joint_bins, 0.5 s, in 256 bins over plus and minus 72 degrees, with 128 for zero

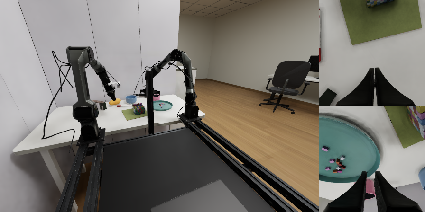R joints 44 104 -60 -38 45 -81, 320 -125 102, 40 -16 -90, 47 88 5, 11. L joints -12 104 -69 -16 60 90, 315 170 133, -3 -26 -97, -100 10 1, 0. Camera -613 165 442, 85 -34 -39, -37 -93 0

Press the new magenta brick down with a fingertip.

111 130 125 142 129 120 27 111 138 118 128 127 130 0
